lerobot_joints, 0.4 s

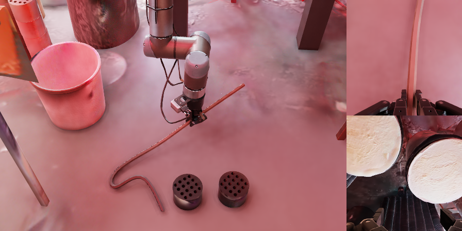R joints 44 -126 111 -95 -71 -41, 373 -379 1159, 46 -1 -89, 3 100 0, 88. L joints 268 25 50 -162 -93 -136, -578 210 87, 5 5 -100, 72 69 8, 16. Camera -1491 173 1205, 64 7 -76, 9 -100 -2
{"right_j1.pos": 43.8, "right_j2.pos": -125.8, "right_j3.pos": 110.5, "right_j4.pos": -94.8, "right_j5.pos": -71.1, "right_j6.pos": -41.5, "right_grip.pos": 100, "left_j1.pos": 267.6, "left_j2.pos": 24.7, "left_j3.pos": 50.3, "left_j4.pos": -162.3, "left_j5.pos": -93.2, "left_j6.pos": -136.2, "left_grip.pos": 18}

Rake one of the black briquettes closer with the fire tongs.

{"right_j1.pos": 43.8, "right_j2.pos": -125.8, "right_j3.pos": 110.5, "right_j4.pos": -94.8, "right_j5.pos": -71.1, "right_j6.pos": -41.5, "right_grip.pos": 100, "left_j1.pos": 265.4, "left_j2.pos": 25.7, "left_j3.pos": 47.0, "left_j4.pos": -160.4, "left_j5.pos": -93.7, "left_j6.pos": -147.5, "left_grip.pos": 0}
